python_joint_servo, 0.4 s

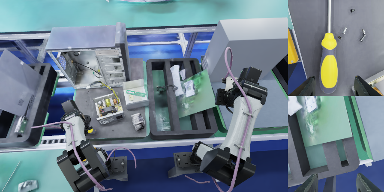R joints -31 65 72 -73 -7 -15, 217 -339 360, 40 -10 -91, -27 -96 -1, 38. L joints 29 68 35 -42 -3 -52, 190 344 183, 21 17 -96, 97 -17 18, 39. Camera -111 38 1001, 50 -3 -86, -6 -100 0
right.servo_j([-0.547, 1.138, 1.252, -1.274, -0.120, -0.253])
right.gripper.move(0.038)
left.servo_j([0.502, 1.180, 0.609, -0.732, -0.045, -0.907])
left.gripper.move(0.039)

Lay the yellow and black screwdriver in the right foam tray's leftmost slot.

right.servo_j([-0.547, 1.146, 1.253, -1.273, -0.120, -0.253])
right.gripper.move(0.039)
left.gripper.move(0.040)
